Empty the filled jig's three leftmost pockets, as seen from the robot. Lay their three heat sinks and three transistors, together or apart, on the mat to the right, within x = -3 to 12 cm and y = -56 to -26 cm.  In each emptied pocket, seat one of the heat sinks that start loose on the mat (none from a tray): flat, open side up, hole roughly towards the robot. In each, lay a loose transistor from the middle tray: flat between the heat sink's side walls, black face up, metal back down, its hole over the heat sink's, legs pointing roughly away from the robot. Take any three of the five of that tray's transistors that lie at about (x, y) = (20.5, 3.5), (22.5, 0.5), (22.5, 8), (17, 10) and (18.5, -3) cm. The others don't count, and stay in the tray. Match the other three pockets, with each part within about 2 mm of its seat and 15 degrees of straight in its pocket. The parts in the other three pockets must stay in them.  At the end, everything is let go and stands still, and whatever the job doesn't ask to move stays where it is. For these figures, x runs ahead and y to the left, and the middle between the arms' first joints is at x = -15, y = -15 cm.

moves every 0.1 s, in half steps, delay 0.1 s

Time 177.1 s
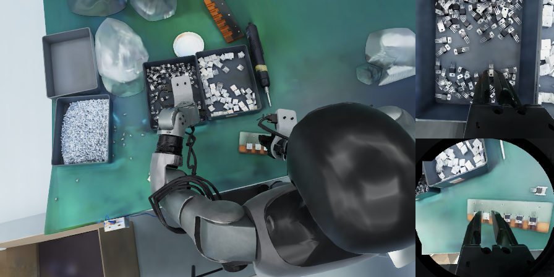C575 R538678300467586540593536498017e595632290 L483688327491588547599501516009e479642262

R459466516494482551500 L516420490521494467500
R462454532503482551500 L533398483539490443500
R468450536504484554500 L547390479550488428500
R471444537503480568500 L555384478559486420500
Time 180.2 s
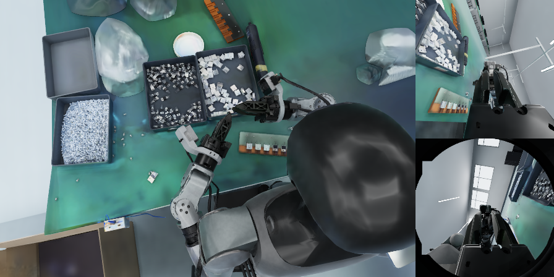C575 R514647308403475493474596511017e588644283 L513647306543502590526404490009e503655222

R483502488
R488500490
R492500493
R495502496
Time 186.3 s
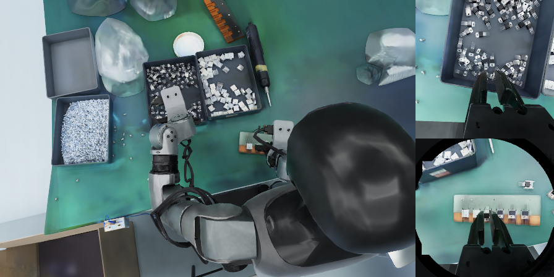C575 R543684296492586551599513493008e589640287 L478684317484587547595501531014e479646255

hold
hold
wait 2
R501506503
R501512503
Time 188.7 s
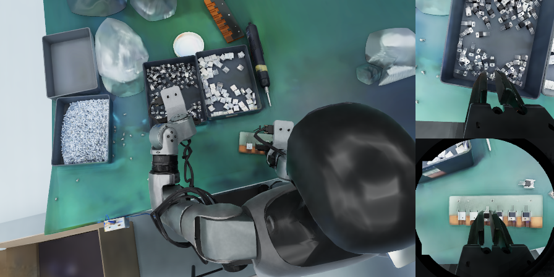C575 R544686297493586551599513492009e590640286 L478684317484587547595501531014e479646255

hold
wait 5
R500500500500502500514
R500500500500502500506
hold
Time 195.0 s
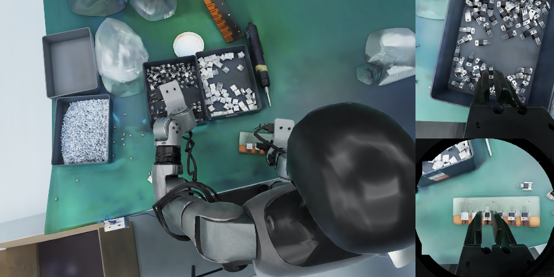C575 R543684297493585552599513491015e589640287 L476687323481586548594502535009e480645259

L503502497
L503502497
L503502497
hold
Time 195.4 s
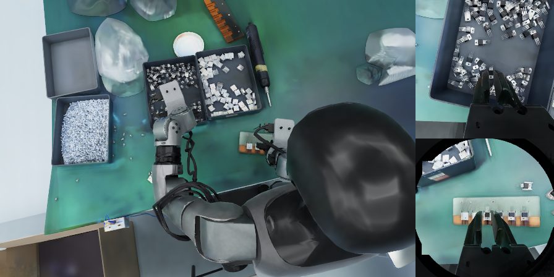C575 R543684297493585552599513491015e590640287 L477687323481586547594501535009e480645259

hold
hold
R507484511504478501500 L501498498
R514466523505456504500 L501494498
R525458533511430499500 L500486500
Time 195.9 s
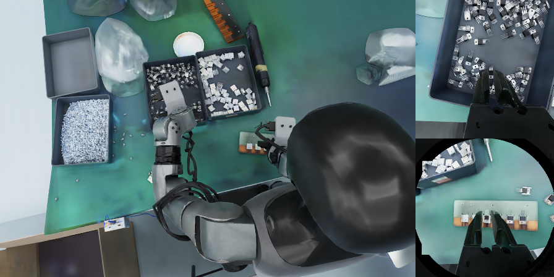C575 R545680302488583555599513502015e594633288 L477687322482587547594501535009e480646259

R526462531515416499500 L499476502
R545458537527418494500 L514448502510506503500
R557454539535426490500 L530418505518512504500
R550458535526442491500 L566404504528522511500
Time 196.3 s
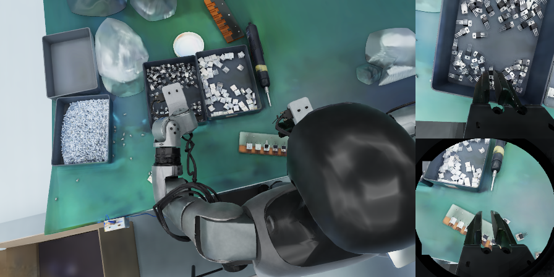C575 R554671312465574558588505547015e608614289 L480683320484587546595501530009e482647258

R540468527513456494500 L596406495530528518500
R521486513501478498500e520468471 L612430483522526522500
R513500506499492497500 L613450475515522526500
L586474475508514519500
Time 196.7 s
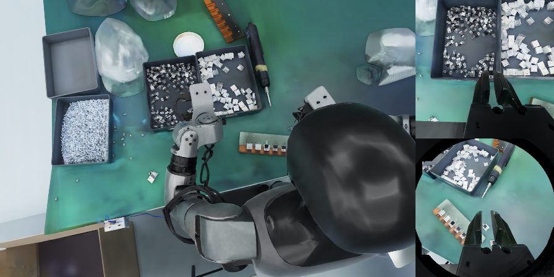C575 R559667314456572554578501562015e614604283 L499673316484580557598510514009e484648258

R501498509 L564486478505508512500
R505500506 L557496478501506504500e442428549
R505500506 L561504473498504499500
R503500503 L577522455491508495500
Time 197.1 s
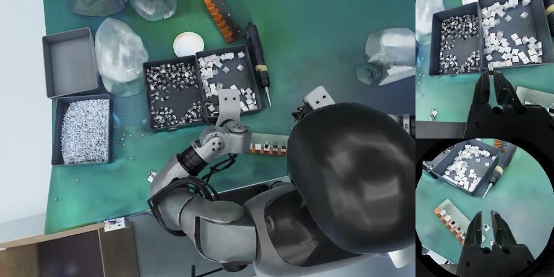C575 R559667315456571554578500563015e614604283 L512671312483578560598517506009e480640266

R503500503 L585532443486510491500
L584544434484514484500
L580548433484516478500
L558542458491514476500
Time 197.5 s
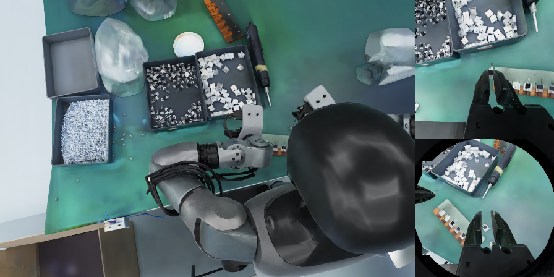C575 R559667316456571555578499563015e614604282 L525680300493586550599511495009e481636272

L542530482500512479500
L516514501506504487500
L506498513508500494500
L501488517508498496500
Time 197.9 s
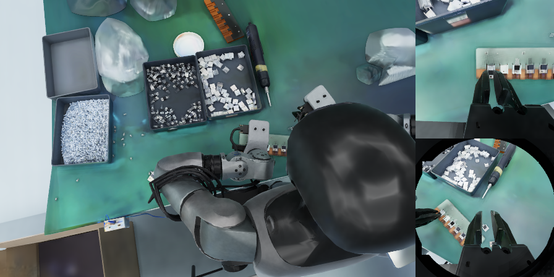C575 R559667316456571555578499563015e614604282 L530685296504588548599502489008e483640270

L498486518507496498500
L499486516507496498500
L499486516507496498500
L500488513505496497500
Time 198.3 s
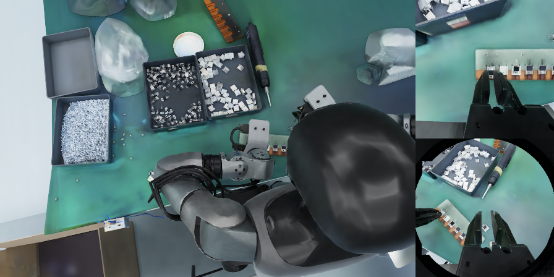C575 R559667316456571555578499563015e614604282 L530685297504587548599502489009e483640270

L501490511
L500494506
hold
hold
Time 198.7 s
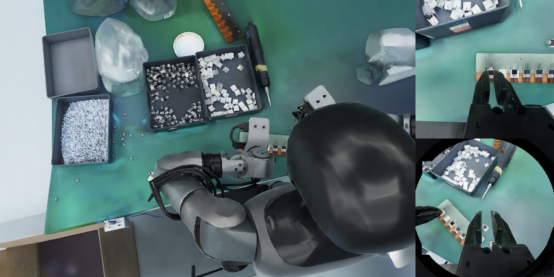C575 R559667316456571555578499563015e614604282 L530684298504586550600501491009e483640270

hold
L499506502
L499512502502498501500
L500516500
L501516496
L503510497
L503508497
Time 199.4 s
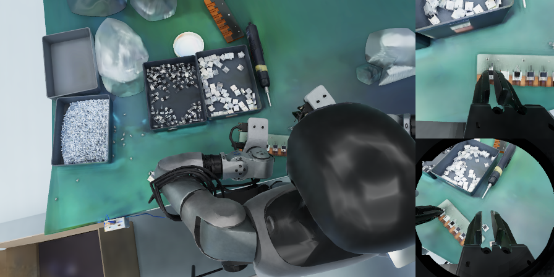C575 R559667316456571555578499563015e614604282 L530685299503586551600502492009e483640270

L504506495
L504504495
L502504494
L502504494
L502504494
L501504496
L501504496
L501504496
L501504496
L501504496
L501504496
L501502498
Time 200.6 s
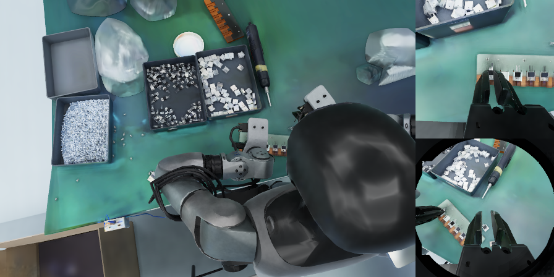C575 R559667316456571555578499563015e614604282 L530686299502586552600502492009e483641269

hold
hold
L501502496
L502502494
L501502496
L501502496
L501502496
L501502496
L501502496
L501502496
L501502496
L501502496
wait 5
L503496497
L504492495
L502494492
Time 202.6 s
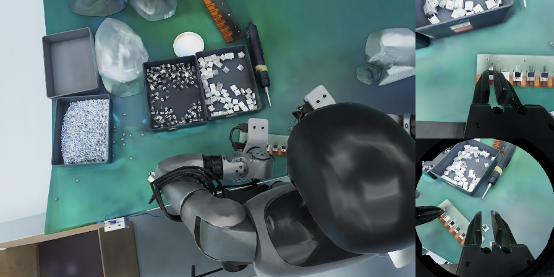C575 R559667316456571555578499563015e614604282 L530686297503586551600502491009e483641269

L502496492
L501494503
L501498504
L500498506
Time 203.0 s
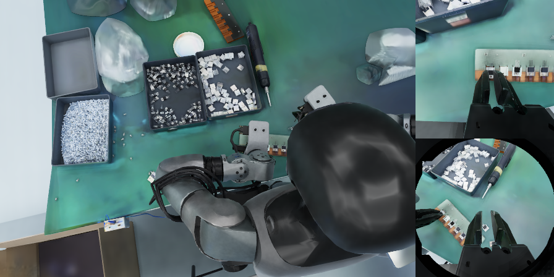C575 R559667316456571555578499563015e614604282 L531686296503587550600502491009e483641269

L500498506
L500498506
L500498506
L500498506
L500498506
L500496506
L500496506
L500498506
L500498506
L500498506
L500496506
L500496506
L500498506
L500498506
L497496510
L496494513
L496494511
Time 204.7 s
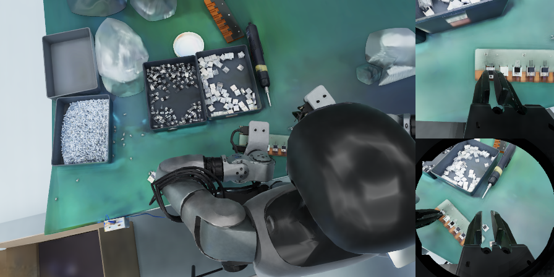C575 R559667316456571555578499563015e614604282 L531686296503587550600502491009e483641269

L498492512
L498494512
L498494512
L498492512
L498494512
L498494512
L498492512
L496494511
L498494512
L498494512
L496494511
L496494511
L497490510
L498488506
L497484510
L495482515
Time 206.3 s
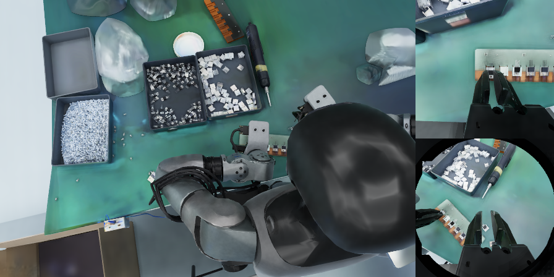C575 R559667316456571555578499563015e614604282 L531686296503587549600502490009e483641269

L495488517
L495494515
L496496513
L494496513
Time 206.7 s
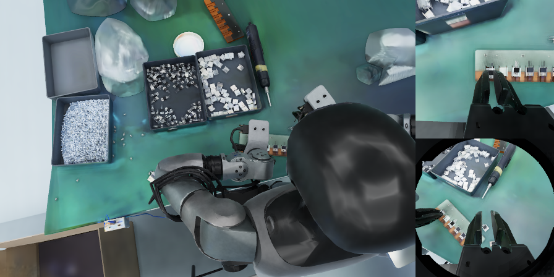C575 R559667316456571555578499563015e614604282 L531686297504587549600501490009e483641269

L496494513
L496492511
L494492511
L494492511
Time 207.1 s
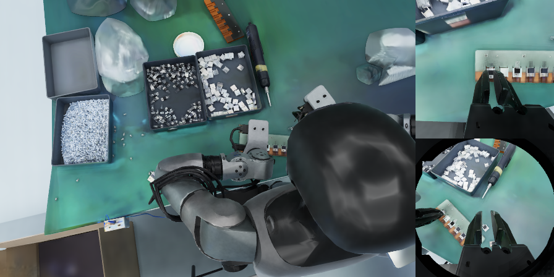C575 R559667316456571555578499563015e614604282 L531686297504587549600501490009e483641269

L497492510
L498492508
L498494506
hold
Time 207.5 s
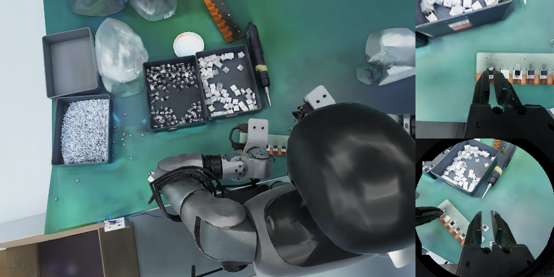C575 R559667316456571555578499563015e614604282 L530685298504586550600501491009e483640269

hold
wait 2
L501500498500498500500
L503502497
L503502497
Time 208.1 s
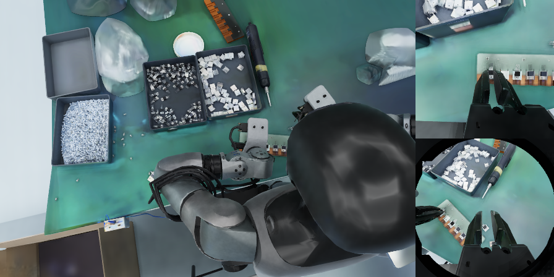C575 R559667316456571555578499563015e614604282 L530685298503586551600502492009e483640269

L503502497
L501502496
L501502496
L501502496
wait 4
L502502501498500499505
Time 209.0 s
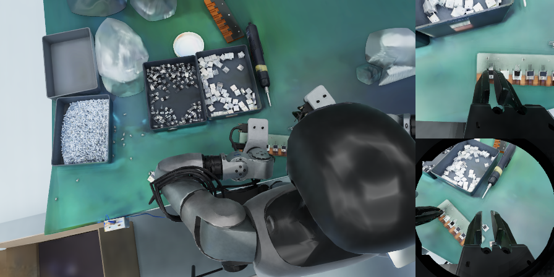C575 R559667316456571555578499563015e614604282 L530685298503586551600501492009e483641269

L502502501498500499505
hold
hold
hold
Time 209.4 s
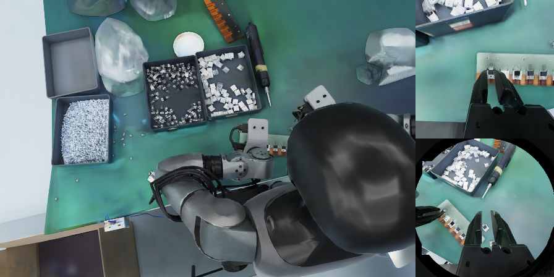C575 R559667316456571555578499563015e614604282 L530686298503586550600501492013e483641269

hold
L499496502
L500492500
L500488500
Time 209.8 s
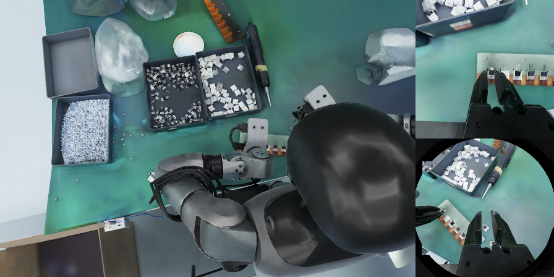C575 R559667316456571555578499563015e614604282 L530685298503586550600501492013e483640269

L501486498
L500490500
L498494499
hold
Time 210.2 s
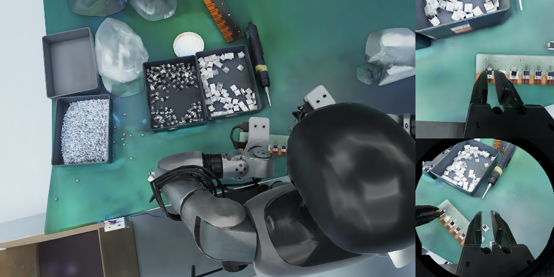C575 R559667316456571555578499563015e614604282 L531683298503586550600501492013e483640270

hold
hold
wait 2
L474484515502502501507
L451468528504504501507
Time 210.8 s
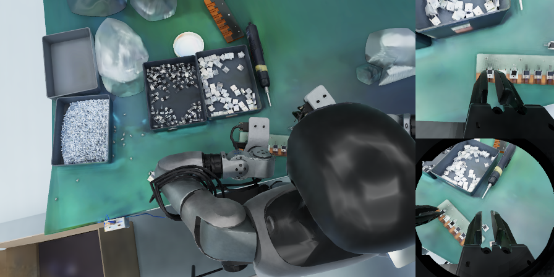C575 R559667316456571555578499563015e614604282 L529683299503586551600501492016e480637269

L428458542503506499500
L421460544501508496500
L420468542501506498500
L432474537501506498500
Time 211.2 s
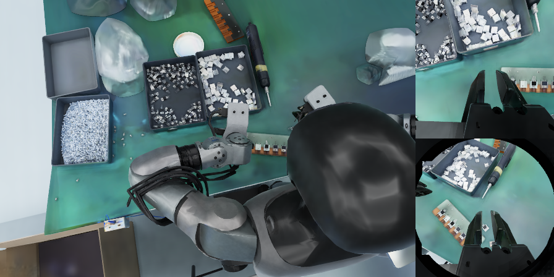C575 R559667316456571555578499563015e614604282 L513676307503585552599503490019e471629266

L415472544
L390466555e475480460
L372470554501496503500
L367478548501492503500
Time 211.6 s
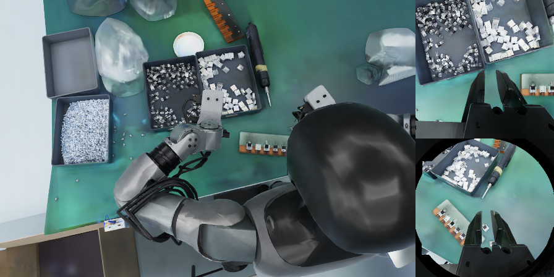C575 R559667316456571555578499563015e614604282 L497672314504585552599502488019e466626258

L366498539500486500500
L364514532498480499500
L378536522496478499500
L391550513498476499500e506522500
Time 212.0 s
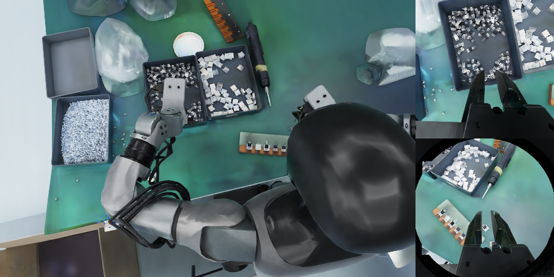C575 R559667316456571555578499563015e614604282 L475674319501586551600501497019e464622256

L425558505498482499500e508532501
L450552505500488500500
L468524507504492501500
L480512502
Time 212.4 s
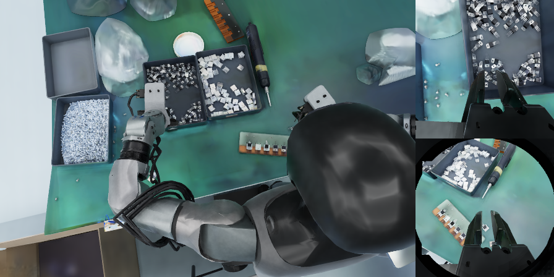C575 R559667316456571555578499563015e614604282 L466683320498587550600500505019e465626256

L488504498
L490500499
L492500498
L492500498
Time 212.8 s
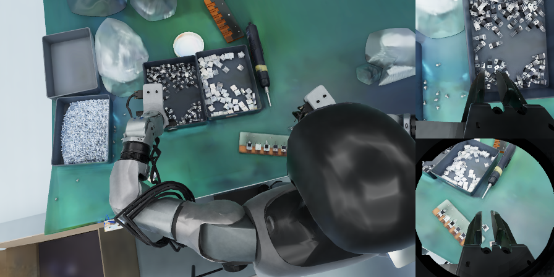C575 R559667316456571555578499563015e614604282 L466684320498587550600500505019e465626256

L492500499
L494500500
L496500501
hold
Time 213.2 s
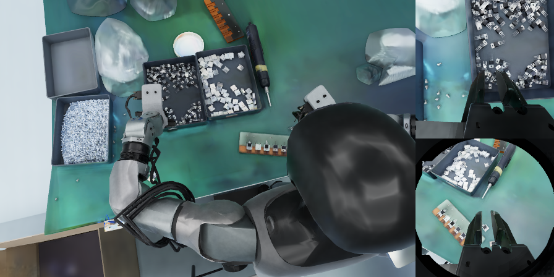C575 R559667316456571555578499563015e614604282 L465684320497587550600500506019e465626256

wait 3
L501504509500498500495
L503506518500496500495
L505510525
L503512522497494501500
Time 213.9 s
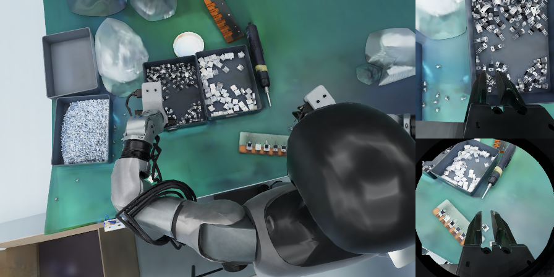C575 R559667316456571555578499563015e614604282 L466684323496586551600499508015e466627258

L500516513
L501518504
L500516500
L504512501
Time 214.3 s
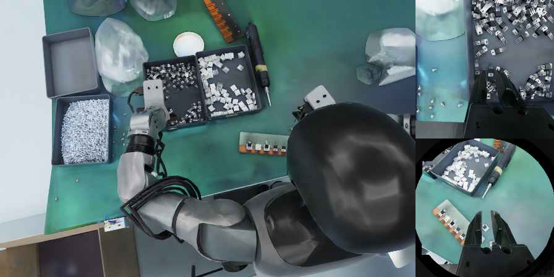C575 R559667316456571555578499563015e614604282 L465687324494587550599501511015e468629261

L504508499
L506506500
L504506499
L504504499
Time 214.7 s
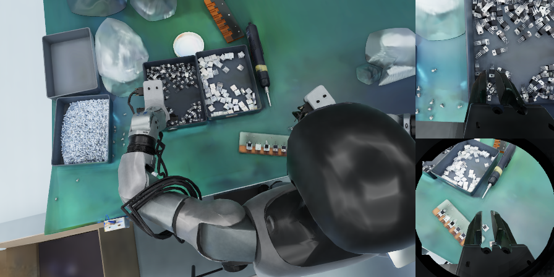C575 R559667316456571555578499563015e614604282 L465687324494586550599501511015e468629261

L506504500
L507504498
L505504497
L505504497
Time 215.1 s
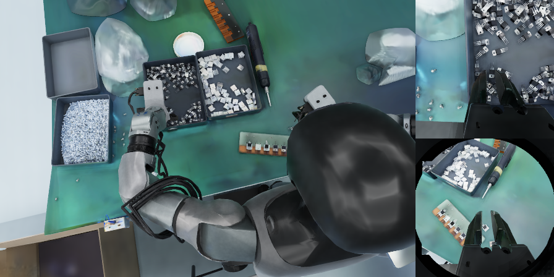C575 R559667316456571555578499563015e614604282 L465688324494586550599501511015e468629261

L504504499
L504502499
L503502497
L501502496
hold
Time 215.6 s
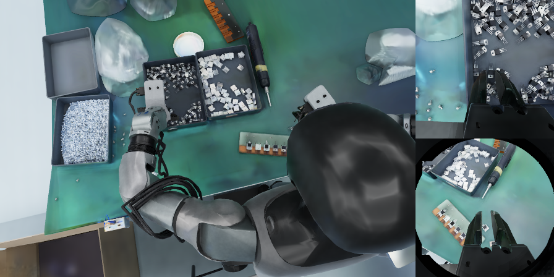C575 R559667316456571555578499563015e614604282 L466688325494586550599501510015e468629261

hold
hold
hold
hold
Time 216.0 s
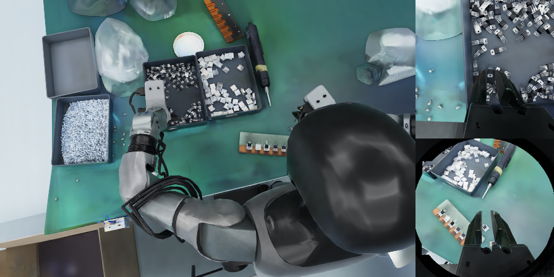C575 R559667316456571555578499563015e614604282 L466688324494587549600501510015e468629261

hold
hold
L497498501502500501491
L497498501502500501491
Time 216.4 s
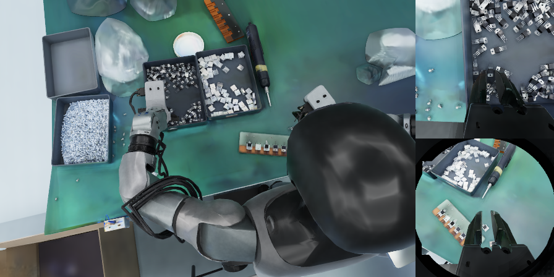C575 R559667316456571555578499563015e614604282 L465688324494587549599501510009e468629261

hold
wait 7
L499496502
L499492502
L499482502
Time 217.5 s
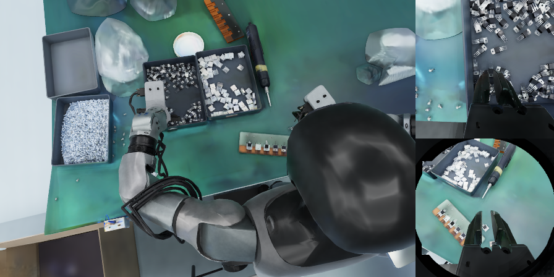C575 R559667316456571555578499563015e614604282 L466688324494587549600501510008e468629260

L497474503
L505452497508504501500
L512434489516506503500
L545428472525508506500
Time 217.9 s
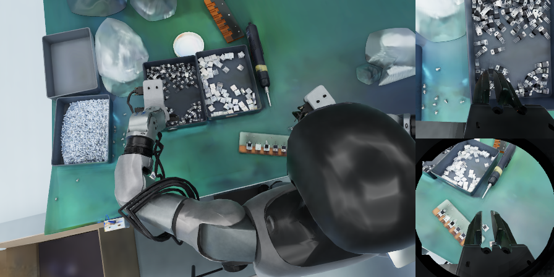C575 R559667316456571555578499563015e614604282 L465682322494586551600502508008e466627256

L576430465532508506500
L611438462528504505500
L625446464522500505500
L633466458510498501500e523560501
